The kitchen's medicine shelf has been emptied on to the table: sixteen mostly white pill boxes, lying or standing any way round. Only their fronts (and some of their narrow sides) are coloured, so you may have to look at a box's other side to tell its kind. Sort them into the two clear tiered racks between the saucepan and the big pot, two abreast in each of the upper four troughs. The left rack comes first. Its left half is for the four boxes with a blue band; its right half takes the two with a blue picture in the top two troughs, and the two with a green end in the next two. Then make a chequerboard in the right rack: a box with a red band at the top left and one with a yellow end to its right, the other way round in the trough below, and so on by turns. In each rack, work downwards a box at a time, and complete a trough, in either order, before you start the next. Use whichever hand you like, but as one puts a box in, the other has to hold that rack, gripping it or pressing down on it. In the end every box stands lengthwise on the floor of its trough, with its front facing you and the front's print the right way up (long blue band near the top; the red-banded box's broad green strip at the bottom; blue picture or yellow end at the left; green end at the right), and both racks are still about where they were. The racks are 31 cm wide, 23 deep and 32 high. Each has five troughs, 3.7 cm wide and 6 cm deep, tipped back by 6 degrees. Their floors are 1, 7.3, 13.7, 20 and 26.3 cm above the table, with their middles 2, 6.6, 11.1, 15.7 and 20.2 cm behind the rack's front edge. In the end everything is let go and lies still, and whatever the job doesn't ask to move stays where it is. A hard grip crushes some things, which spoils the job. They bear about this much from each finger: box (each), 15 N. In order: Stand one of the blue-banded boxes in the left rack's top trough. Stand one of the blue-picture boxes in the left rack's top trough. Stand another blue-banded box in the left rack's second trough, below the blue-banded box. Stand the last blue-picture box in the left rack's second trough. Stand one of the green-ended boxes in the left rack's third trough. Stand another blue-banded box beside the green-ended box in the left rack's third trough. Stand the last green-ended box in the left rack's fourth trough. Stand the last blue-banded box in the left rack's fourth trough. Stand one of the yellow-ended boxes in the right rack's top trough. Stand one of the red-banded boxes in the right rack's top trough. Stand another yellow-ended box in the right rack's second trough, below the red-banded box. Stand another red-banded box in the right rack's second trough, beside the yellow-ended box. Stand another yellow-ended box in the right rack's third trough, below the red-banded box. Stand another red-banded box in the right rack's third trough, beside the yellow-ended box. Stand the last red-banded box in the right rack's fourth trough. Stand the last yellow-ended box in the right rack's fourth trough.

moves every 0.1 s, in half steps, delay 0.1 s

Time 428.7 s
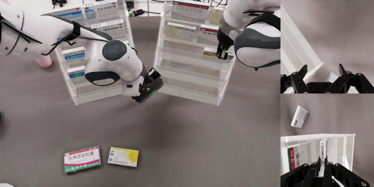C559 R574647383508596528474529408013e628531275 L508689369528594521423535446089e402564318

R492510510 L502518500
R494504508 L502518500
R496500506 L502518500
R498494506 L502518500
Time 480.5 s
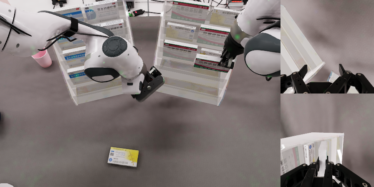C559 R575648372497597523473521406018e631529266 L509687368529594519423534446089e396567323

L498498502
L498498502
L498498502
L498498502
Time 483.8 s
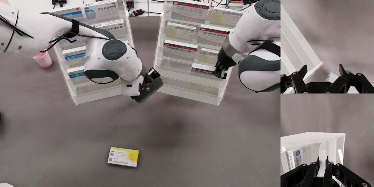C559 R574662372496597524473522406018e628531275 L508689369528594520424535446089e397567322

R502506496 L508520500
R502504496 L508520500
R502504496 L508520500
R502504496 L508520500
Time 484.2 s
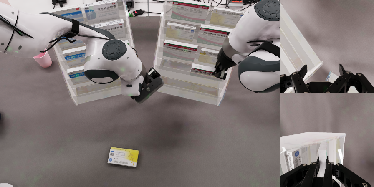C559 R574663372496597524473522406018e628531276 L508689369528594520424535446089e397567322

R502504496 L508520500
L508520500
L508520500
L508520500
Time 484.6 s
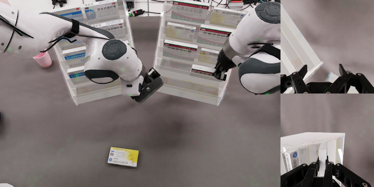C559 R574663371496597525473522407018e628531276 L508689369528594520424535446089e397567322

L508520500
L508520500
R500498500502500500507 L508520500
R500498500502500500507 L508520500
R502498500500500500507 L508520500
L508520500
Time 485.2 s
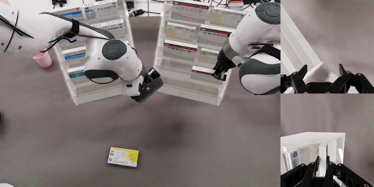C559 R574663372495597525473523407025e628531276 L508689369528594520424535446089e397567322

L508520500
L508520500
L508520500
L508520500
L508520500
L508520500
L508520500
L508520500
R494470486496498500500 L508520500
R488444476492498500500 L508520500
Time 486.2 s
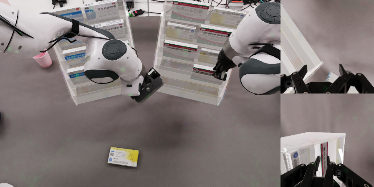C559 R574663372495597525472523407025e628531274 L508689369528594520424535446089e397567322

R482430470490498500500 L508520500
R480440476492498500500 L508520500
R482460486 L508520500
R462476480486496502500 L508520500
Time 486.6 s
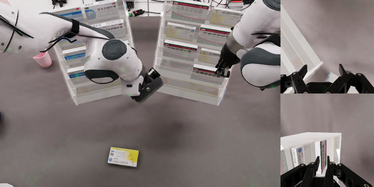C559 R573654368496597522473520406025e630530269 L508689369528594520424535446089e397567322

R442482472474492502500 L508520500
R418482468466490502500 L508520500
R404480470462488502500 L508520500
R400488476462488502500 L504492488496496502500
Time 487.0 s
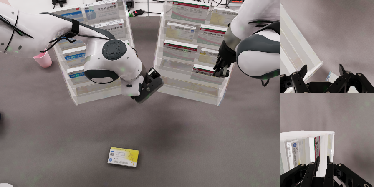C559 R567650362495599509477507403025e629530268 L508689369528594520424535446089e397567322

R402498482464490504500 L500464476494490504500
R418508490470492504500 L498452472494490506500
R416510490468492504500 L486450448490480510500
R410508484464490504500 L470452430488472514500
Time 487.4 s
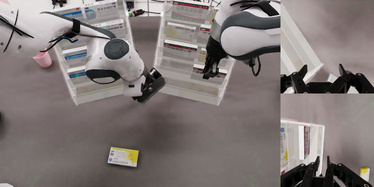C559 R556649357493600493481492402025e625531274 L509686366526595519426532441089e397565321

R400504478460490504500 L456462414486466518500
R394504478458490504500 L450470406486464520500
R390506480458490506500 L448476402486462520500
R390508480458488506500 L450480402488462520500
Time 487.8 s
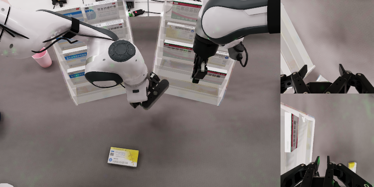C559 R546647352493597477486476404025e621534282 L506684355518597516434524428089e398560317

R392508480458488506500 L452482402488462520500
R392508480458490506500 L454484404490462522500
R392506480458490508500 L456484404492462522500
R394506480458490508500 L458484404492462522500
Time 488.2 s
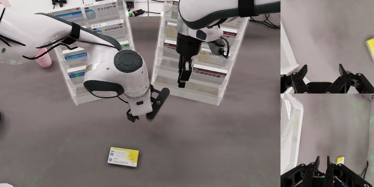C559 R533647346492590458493457410025e614541292 L500684340506599511449513415089e399554311

R394506480458492508500 L460484404494462520500
R394506480458492508500 L460484404494462520500
R420508492468494506500 L458486406496464522500
R446510502480498504500 L458486406496464522500
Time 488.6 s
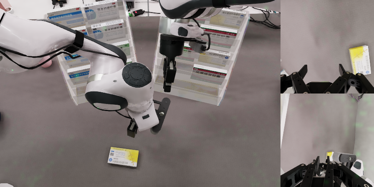C559 R521646341492580441499441419025e608549302 L496684326495600507466505406089e402551306

R468510508488502502500 L460488406496466522500
R480504508492502500500 L462490406498468520500
R484500504494502500500 L470488432498478514500e510478464
R486500504 L472490438500488510500
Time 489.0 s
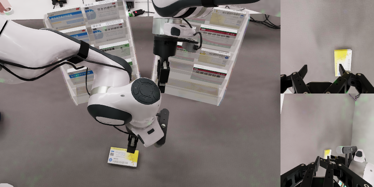C559 R517646341492577437501437423025e605555307 L491686311483599503484500401089e405549302

R486504504 L472490446500494506500
R490508502 L472492450
R492508500 L478490460
R496504500 L484494466
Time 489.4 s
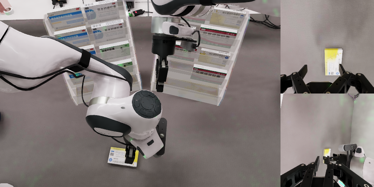C559 R516647341491576435501435424025e604556308 L487687304480598503487500401089e406548299

L490496468
R502496500 L492498470
R502496500 L494500472
R502496498 L496498476
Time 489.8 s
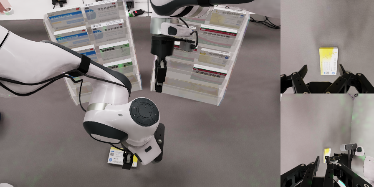C559 R515647342491576435500435424025e604557309 L486688300480598502487500401089e407547299

R504498498 L496498478
R504498498 L498500480
R504498498 L498500484
R504498498 L500498488
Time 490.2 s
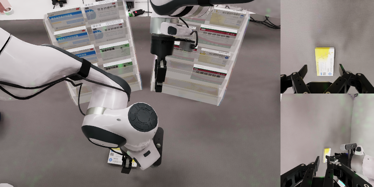C559 R515647342491576435500435424025e604557309 L485690297480598501488499401089e407547298

R504498498 L502494494
R504498498 L502492498
R504500498 L504492498
R504500498 L504492498
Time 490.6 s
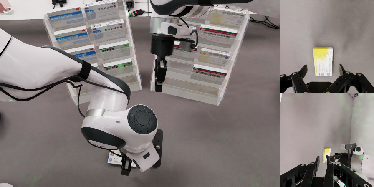C559 R515647342491576435501435424025e604557309 L485690297480598501488499401089e407547298

R504502498 L502492500
R504502498 L500492500
R504502498 L498494502
R504502498 L498496500
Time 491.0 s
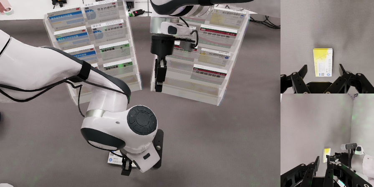C559 R515647341491576435500435424025e604557308 L485689296481598502487500401089e407547297

hold
hold
hold
hold
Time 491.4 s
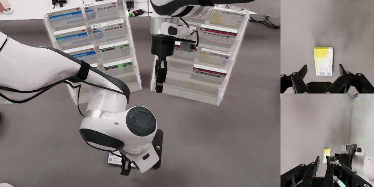C559 R515647341491576435500435424025e604556308 L485689297481598503487501401089e407546296

R500502504
R500502504
R498502502
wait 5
L500516500498502500490
L498528502498502500490
L498538504500502500491
